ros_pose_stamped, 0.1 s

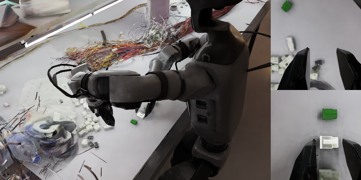R 194 54 17, -1 64 -77, 100 1 -1, 33. L 201 213 111, -25 -24 -94, -71 70 0, 33. Camera -156 624 656, 43 -65 -63, -83 -55 0
right_pose: {position: {x: 0.1943, y: 0.0541, z: 0.0167}, orientation: {x: -0.663, y: -0.667, z: -0.236, w: 0.245}}
right_gripper: {position: 0.0328}
left_pose: {position: {x: 0.2014, y: 0.2131, z: 0.1112}, orientation: {x: 0.380, y: -0.908, z: 0.066, w: 0.163}}
left_gripper: {position: 0.0332}

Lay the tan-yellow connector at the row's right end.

right_pose: {position: {x: 0.1958, y: 0.0530, z: 0.0410}, orientation: {x: -0.667, y: -0.663, z: -0.237, w: 0.244}}
right_gripper: {position: 0.0327}
left_pose: {position: {x: 0.2015, y: 0.2133, z: 0.1114}, orientation: {x: 0.380, y: -0.908, z: 0.066, w: 0.163}}
left_gripper: {position: 0.0328}
